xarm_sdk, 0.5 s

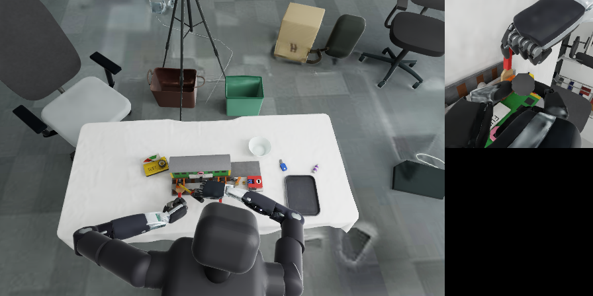R 299 111 132, 7 81 -59, -13 59 80, 19, tips 17 20 127, 21 70 146, 6 39 86, -11 34 83, -29 33 81. L 296 193 47, 84 4 -53, 5 -100 -1, 13, tips -35 16 128, -32 63 143, -11 34 85, 6 36 82, 22 39 80. Camera -10 -12 1197, 46 2 -89, 7 -100 2
right.set_servo_cartesian([299.0, 110.5, 132.0, 126.3, 8.5, -178.8])
right.set_gripper_position(162)
right.move_thumb(16.8, 20.2, 127.3)
right.move_index(20.9, 70.4, 146.3)
right.move_middle(5.8, 38.5, 86.4)
right.move_ring(-11.3, 34.4, 82.8)
right.move_little(-28.5, 32.6, 80.7)
left.set_servo_cartesian([296.1, 193.2, 46.8, -179.2, -57.8, 1.9])
left.set_gripper_position(110)
left.move_thumb(-34.6, 15.9, 128.3)
left.move_index(-31.6, 62.7, 143.3)
left.move_middle(-11.5, 34.3, 84.6)
left.move_ring(6.1, 36.2, 82.4)
left.move_little(22.0, 38.5, 79.6)

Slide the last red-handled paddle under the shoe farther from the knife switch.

right.set_servo_cartesian([295.4, 110.4, 124.4, 126.3, 8.5, -178.8])
right.set_gripper_position(0)
right.move_thumb(16.8, 19.5, 127.3)
right.move_index(20.9, 70.6, 146.3)
left.set_servo_cartesian([298.2, 193.4, 46.7, -179.1, -57.8, 1.9])
left.set_gripper_position(0)
left.move_thumb(-34.5, 15.6, 128.3)
left.move_index(-31.6, 62.8, 143.3)
left.move_ring(6.1, 36.2, 82.3)
